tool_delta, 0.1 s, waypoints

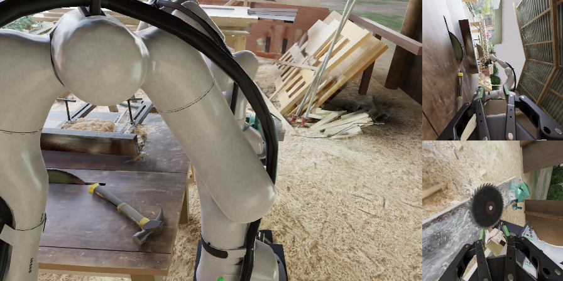R -177 653 1611, 65 73 -22, 69 -68 -23, 50. L -433 480 582, 2 -2 100, 1 -100 -2, 51. Camera 823, 0 51 86, 100 0 0

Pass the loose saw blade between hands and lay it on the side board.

R500493505501500500499 L500500501501500500499
